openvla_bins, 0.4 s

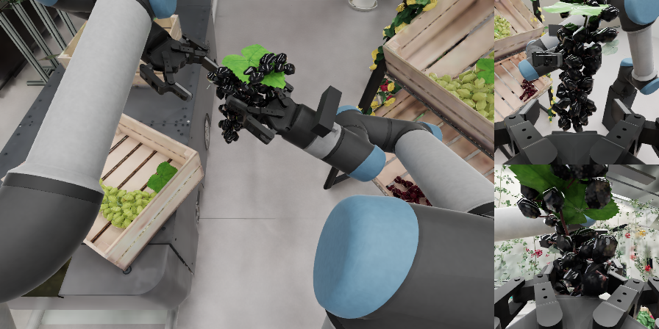R -11 -134 492, -87 -46 -14, 35 -81 47, 49. L -88 -162 532, 80 60 5, -50 71 -49, 85. Camera 800, 0 -57 -82

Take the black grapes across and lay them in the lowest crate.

130 129 127 128 128 128 32 126 127 128 128 128 128 255
